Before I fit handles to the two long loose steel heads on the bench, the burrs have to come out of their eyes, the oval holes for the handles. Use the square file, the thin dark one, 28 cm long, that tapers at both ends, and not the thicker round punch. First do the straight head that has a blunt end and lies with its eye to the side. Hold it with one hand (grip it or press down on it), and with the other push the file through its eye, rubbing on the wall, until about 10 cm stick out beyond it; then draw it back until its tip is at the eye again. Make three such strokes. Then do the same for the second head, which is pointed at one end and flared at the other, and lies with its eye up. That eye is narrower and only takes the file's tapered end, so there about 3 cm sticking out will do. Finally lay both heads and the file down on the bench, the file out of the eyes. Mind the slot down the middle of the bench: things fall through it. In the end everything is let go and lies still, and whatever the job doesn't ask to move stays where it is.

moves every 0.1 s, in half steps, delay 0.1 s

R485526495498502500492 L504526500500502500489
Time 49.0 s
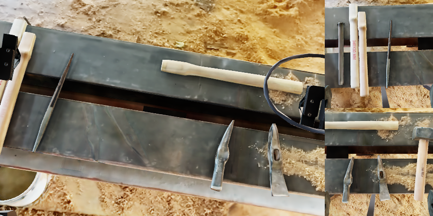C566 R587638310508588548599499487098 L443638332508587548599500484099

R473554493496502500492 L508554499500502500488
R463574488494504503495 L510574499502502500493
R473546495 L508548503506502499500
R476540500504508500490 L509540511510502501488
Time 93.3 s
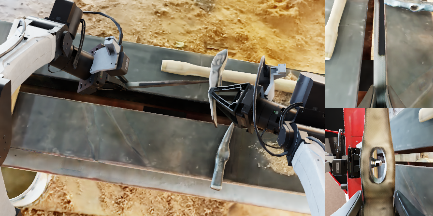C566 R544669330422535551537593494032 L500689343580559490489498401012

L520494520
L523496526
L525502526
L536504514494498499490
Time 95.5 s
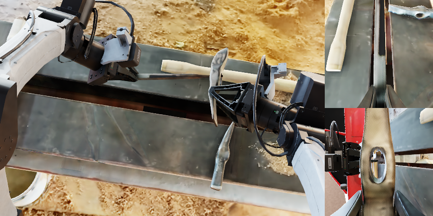C566 R544669331422535552538593495032 L504685346579560491488501401012

R500504498 L486532503492498499490
R500504498 L506526499492498499490
R500504498 L520520498490498499490
R500504498 L534514495490498499490
R500504498 L542508496490496499490
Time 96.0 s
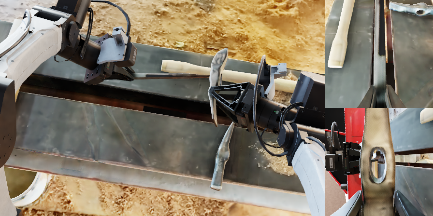C566 R544669331422535552537593494032 L503685347579560491488501401012

L548504497494496499490
L546500499496496498490
L536500502
R500496502 L530498503
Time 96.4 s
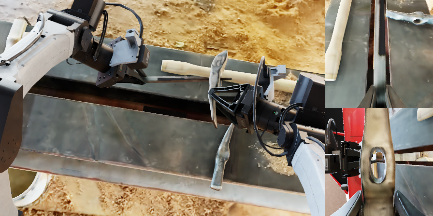C566 R544670330422536551537592492032 L510684344580559489487498401012

R500494502 L519500506
R500494502 L513500507
R500494502 L507502509
R500494502 L505504510
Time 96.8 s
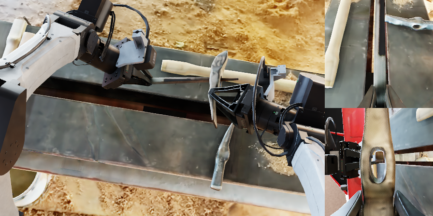C566 R545670330422536551537592492032 L513683343580559488488497401012

R500494502 L491510515
R500494502 L480514520
R500496502 L468520521
R500496500 L458526520
R500496500 L448532519
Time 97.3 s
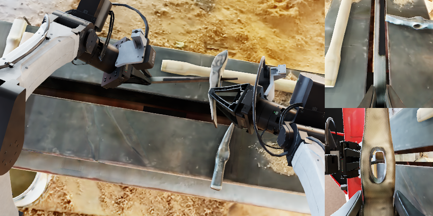C566 R545670331422535552538592493032 L511683344580559489487499401012

L446536518
L451538513
L457540510494498501490
L468540505492498501490
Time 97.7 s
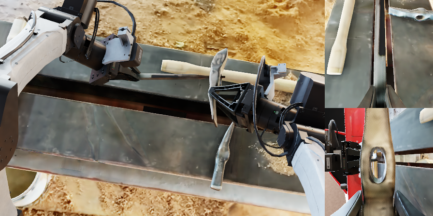C566 R544669331422534552537593495032 L505684347580559491487502401012

L480538502490498501490
L500530498488498501490
L514524497488496501490
L528518495488496501490
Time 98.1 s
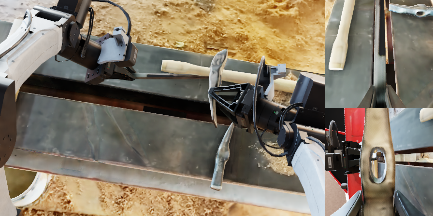C566 R544669330421535551537593494032 L503684347580560491487503401012

L540512494488496501490
L544506496490496499490
L544502497494496501490
R498496504 L534502501496494500490
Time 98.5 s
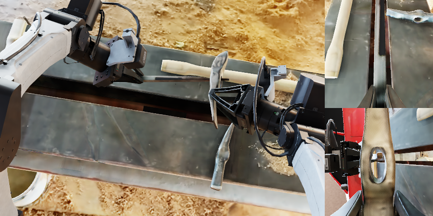C566 R545670330422536551537593492032 L509684345580559489487499401012

R498494504 L528500503498494500490
R498494504 L517502504
R496492504 L509502507
R496492502 L503504508
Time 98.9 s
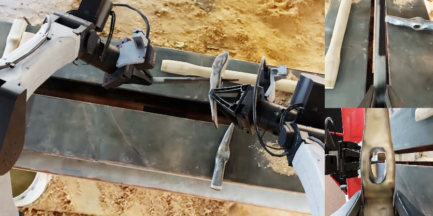C566 R545670330422536552538592492032 L513683344580559488487498401012

R496494502 L503506508
R496496500 L489512513
R496496500 L478518516
R496496500 L466524518
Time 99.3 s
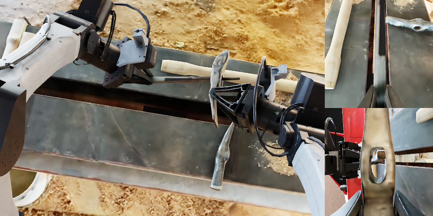C566 R545670331422536552538592493032 L513683344580559489488498401012

R498496500 L455530517
L448536517
L443542516
R504504498 L449544511494498505490
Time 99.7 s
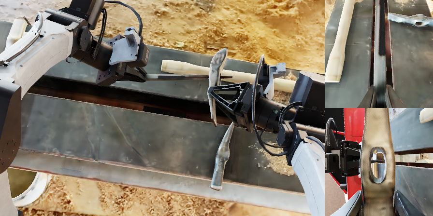C566 R544669331422535552538592495032 L509683346581558490487501401012

R504506498 L455546509492498503490
R504508498 L468544505490498503490
R504508498 L478542502490498503490
R502508498 L485540488488498503490
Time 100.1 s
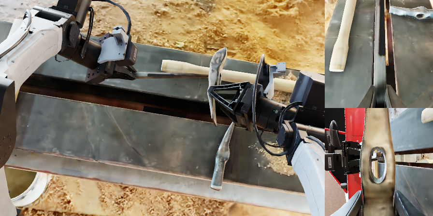C566 R544669331421534551537593495032 L504684347581558491487503401012

R502506498 L483538476488498503490
R502506498 L473540475488498503490
L466536479492498505490
L461528488
